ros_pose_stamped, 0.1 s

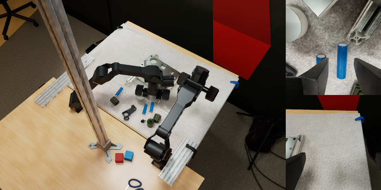R 346 -276 285, 76 2 -65, 3 -100 -1, 86. L 261 -63 64, 0 1 -100, 40 -92 -1, 31. Camera -339 -418 1217, 44 30 -85, 57 -82 0
right_pose: {position: {x: 0.3462, y: -0.2758, z: 0.2854}, orientation: {x: -0.908, y: -0.011, z: -0.418, w: 0.008}}
right_gripper: {position: 0.0859}
left_pose: {position: {x: 0.2606, y: -0.0633, z: 0.0638}, orientation: {x: -0.979, y: -0.206, z: -0.003, w: 0.006}}
left_gripper: {position: 0.0308}

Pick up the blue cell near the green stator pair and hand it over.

right_pose: {position: {x: 0.3461, y: -0.2758, z: 0.2856}, orientation: {x: -0.908, y: -0.011, z: -0.418, w: 0.008}}
right_gripper: {position: 0.0860}
left_pose: {position: {x: 0.2542, y: -0.0735, z: 0.0351}, orientation: {x: -0.979, y: -0.203, z: -0.004, w: 0.002}}
left_gripper: {position: 0.0307}
